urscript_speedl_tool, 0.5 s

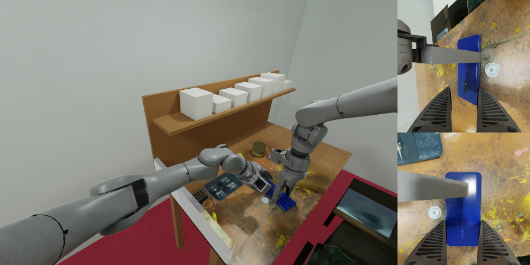R 367 600 473, 0 100 0, 89 0 45, 74. L 309 577 529, 64 69 33, -62 72 -32, 61. Base. Camera 618, 0 50 87, 100 0 0

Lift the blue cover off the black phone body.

speedl(in_tool([-0.001, 0.002, -0.005, -0.01, 0.00, 0.00]), a=5) # right
rq_move(182) # right
speedl(in_tool([0.000, -0.007, 0.010, 0.00, 0.00, 0.00]), a=5) # left
rq_move(125) # left
set_base([0.000, 0.000, 0.000])
